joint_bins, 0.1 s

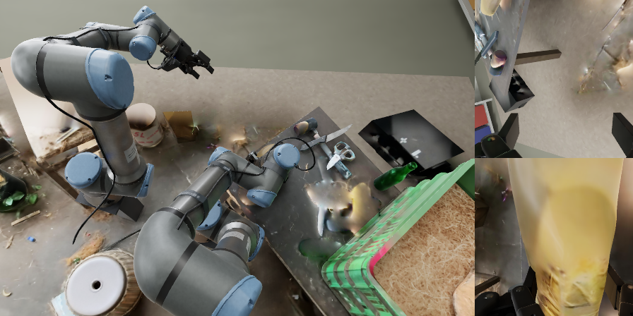R joints -102 -66 -152 -46 103 19, 241 -325 68, 14 20 -97, -50 -83 -24, 62. L joints -77 -102 -113 -67 44 198, 536 -11 159, 3 -73 -68, 3 68 -73, 87. Camera -167 -275 1086, 39 3 -92, 31 -95 10

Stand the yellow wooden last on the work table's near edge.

134 129 128 125 123 134 63 128 128 128 128 128 128 255
